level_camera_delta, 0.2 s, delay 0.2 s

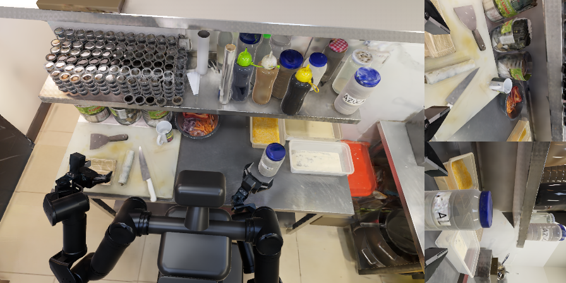R 267 1137 484, 67 0 74, 74 1 -67, 106. L -453 1050 452, 35 60 72, 90 -2 -43, 107. Camera 1275, 2 87 49, 100 -2 0

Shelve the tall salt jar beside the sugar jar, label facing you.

R504500511500504500501
